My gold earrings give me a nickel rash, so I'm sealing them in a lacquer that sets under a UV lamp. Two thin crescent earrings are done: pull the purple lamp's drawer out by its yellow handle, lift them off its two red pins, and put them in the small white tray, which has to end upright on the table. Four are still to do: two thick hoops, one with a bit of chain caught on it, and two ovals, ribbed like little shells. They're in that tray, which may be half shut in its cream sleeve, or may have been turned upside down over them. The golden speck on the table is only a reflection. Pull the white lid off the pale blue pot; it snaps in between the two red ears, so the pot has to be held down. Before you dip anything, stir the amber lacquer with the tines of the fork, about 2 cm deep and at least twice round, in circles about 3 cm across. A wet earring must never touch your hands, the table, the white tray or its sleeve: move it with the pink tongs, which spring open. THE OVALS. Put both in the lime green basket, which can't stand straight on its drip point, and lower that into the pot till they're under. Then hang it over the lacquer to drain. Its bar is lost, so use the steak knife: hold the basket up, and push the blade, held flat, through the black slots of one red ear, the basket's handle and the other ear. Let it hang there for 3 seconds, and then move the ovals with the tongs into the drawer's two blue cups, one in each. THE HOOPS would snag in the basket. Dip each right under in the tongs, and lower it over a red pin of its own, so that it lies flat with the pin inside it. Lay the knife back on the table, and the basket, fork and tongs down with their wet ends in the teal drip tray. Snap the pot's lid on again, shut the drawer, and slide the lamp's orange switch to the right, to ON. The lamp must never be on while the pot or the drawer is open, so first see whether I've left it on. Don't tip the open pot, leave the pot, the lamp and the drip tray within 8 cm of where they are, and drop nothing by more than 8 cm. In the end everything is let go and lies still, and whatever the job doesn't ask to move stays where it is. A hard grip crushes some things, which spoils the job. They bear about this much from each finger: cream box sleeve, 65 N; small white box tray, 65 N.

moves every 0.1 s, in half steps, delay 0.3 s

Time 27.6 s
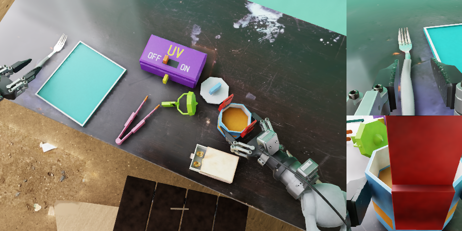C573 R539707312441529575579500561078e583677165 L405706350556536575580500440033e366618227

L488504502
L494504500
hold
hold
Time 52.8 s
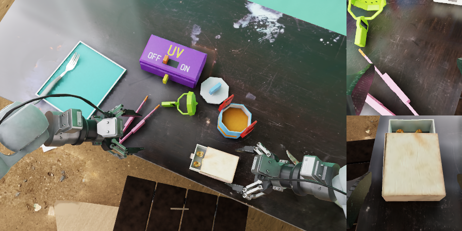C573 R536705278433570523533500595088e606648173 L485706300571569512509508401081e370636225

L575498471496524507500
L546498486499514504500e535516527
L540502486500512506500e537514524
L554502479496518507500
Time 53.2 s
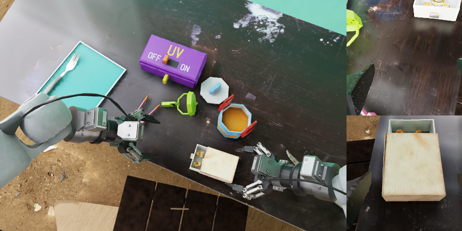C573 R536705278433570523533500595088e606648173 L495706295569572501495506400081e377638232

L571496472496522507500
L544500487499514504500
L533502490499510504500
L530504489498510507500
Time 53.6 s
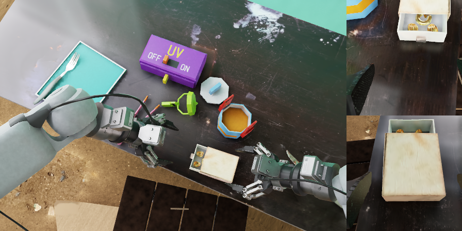C573 R536705278433570523533500595088e606648173 L505706290565576492483504402081e386640238

L536500487499512504500
L527500492499510502500
L519504494499506502500
L519502494501504502500
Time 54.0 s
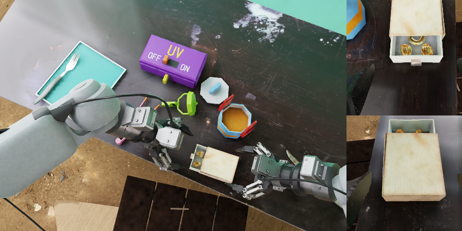C573 R536705278433570523533500595088e606648173 L513706287561578485475502403081e393640243

L517502493501506502500
L515502493499506502500
L515502495499504502500
L515502495501504502500
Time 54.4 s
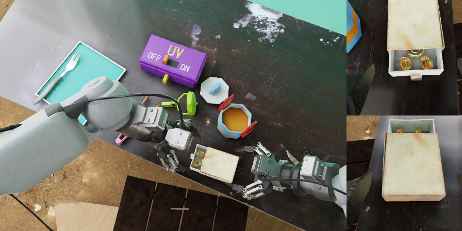C573 R536705278433570523533500595088e606648173 L516706286560578482470501404081e398639246

L510502497
L504502499
hold
hold
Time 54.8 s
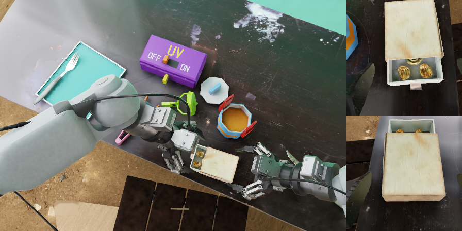C573 R536705278433570523533500595088e606648173 L519705284558579480468500405081e401639247

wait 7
R498514499 L500516500501500502500
R498526499 L498526501501500504500
R497532497 L498530501
R495528497 L500524500499500504500
R498516499 L500514500
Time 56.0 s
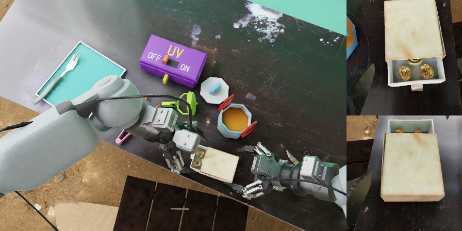C573 R536706278433570524533499595088e606649173 L519707285557580480467500406081e401639248

R498514499 L500510500
R498514501 L499510502
R498518499 L499514502
R498520499 L500518500
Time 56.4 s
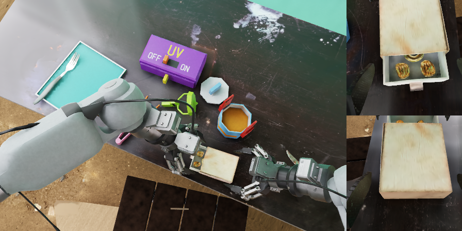C573 R536710278433570524533499595088e605650173 L519711284555581480467499406081e403640248

R498520499 L500516500
R498512499498498501471 L500510500500500500471
R498506499498498501471 L500502500500500500471
R498502501498500501479 L500500500500500500478
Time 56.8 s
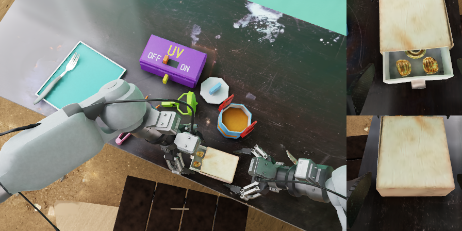C573 R536713278433570524533499595088e605651173 L519714285555581480467499406081e403641248

R498502501500500500491 L500500500500500500489
R498502501500500500491 L500500500500500500489
R498500501500500500491 L500500500500500500489
hold
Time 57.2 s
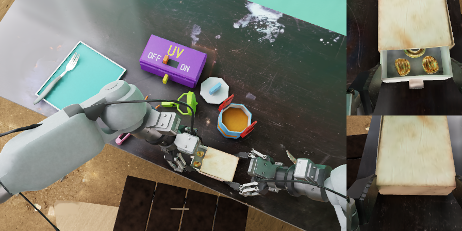C573 R536714278432570523532500595070e605651173 L519714285555581480467499406064e403641248

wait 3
L494500502
L489500503
L477500507
L466502512
L464500513
L464500513
L464500513
L466500512
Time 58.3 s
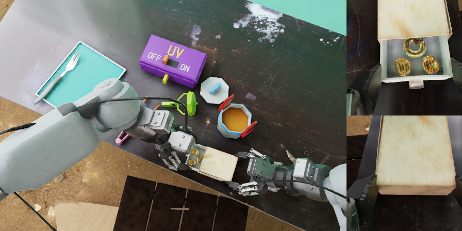C573 R536714278432570523532500595070e604651174 L515714286555581480466500406064e401641247

L478500509
L481500508
L481500506
L479500506
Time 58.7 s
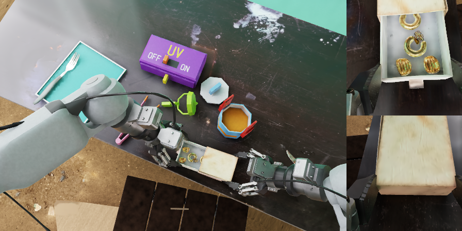C573 R536714278432570523532500595070e604651174 L509715288555581480466499406064e398640246

L481498506
L489498503
L487498506
L487498506
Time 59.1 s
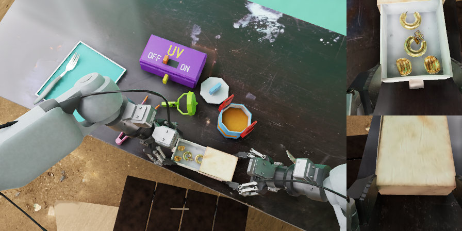C573 R536714278432570523532500595070e604651174 L506715289555581480466500406064e397639246

L487498504
L493498504
L497498503
hold
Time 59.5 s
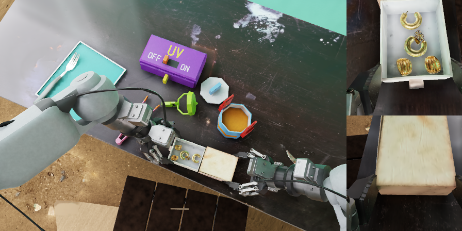C573 R536714278432570523532500595070e604651174 L504715289555581480466499406064e396639245

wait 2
R500500500500500500519 L492490509500510500490
R498500501500500500519 L486482515500520500490
R498500499500500500515 L492486528500530500490
R498500499500500500505 L496496528498536501490
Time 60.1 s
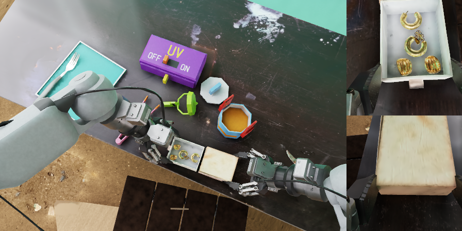C573 R536714278432570523532500595071e604651174 L503715289555581479465499406064e397639246

R495472497 L499502532499536502490
R493446496499500498500 L497502532499536504490e605468541
R466442492498506494500 L499508525499524502490e580470528
R442456482497512489500 L496518520501510504490
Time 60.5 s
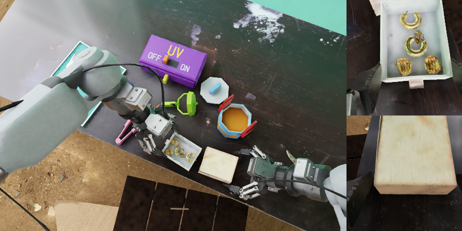C573 R536714278433570523532500595087e604651174 L502712292550580467447499415064e405636250

R431470473495508491500 L491522511501504504490
R427474478495508489514 L497512503
R428478489493514485514 L502504499e511480507
R424474490497510489510 Le507476508
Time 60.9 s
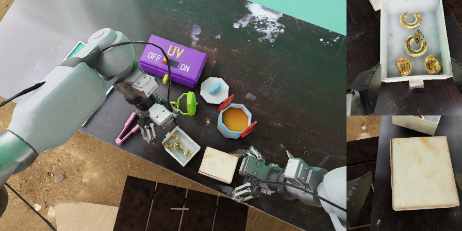C573 R530705276439575525539501592087e607647173 L501714297542581459432498427064e421632256

R453488510494510481500e517326591 L494504502501502502515
R469500535492514480500e485332607 L498502501500500500515
R474498544494510479500 L502502499500500500513
R488502543495508485500 Le506480506
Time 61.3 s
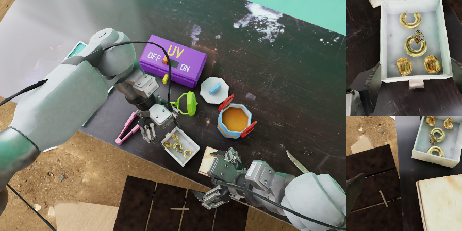C573 R516701275447580527549503587100e609635181 L501715297541581458431497427064e422630257

R493502538497508489500 Le506474506
R495502533498508492500e467450542 L492502502
R496500526498504494500
R499500523498504494500
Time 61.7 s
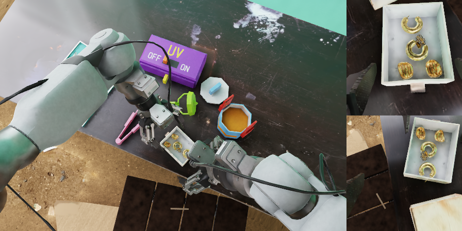C573 R510701281456586527555502583100e604613196 L502715296542580458431498427078e422629257

R497500518499504496500
R495500516499502496500e476462524 Le508478506
R496500516499502496500e472456525 Le508476506
R498498520500502494500 L494504502
